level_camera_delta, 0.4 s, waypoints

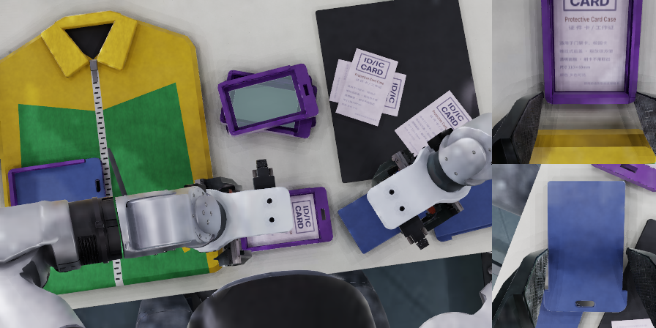R 173 959 97, -39 89 -25, -51 2 86, 59. L -2 969 77, 34 94 4, 13 0 -99, 66. Camera 987, 0 99 15, 100 0 0

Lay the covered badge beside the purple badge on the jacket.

R482500500501546500488 L500500500500500500486
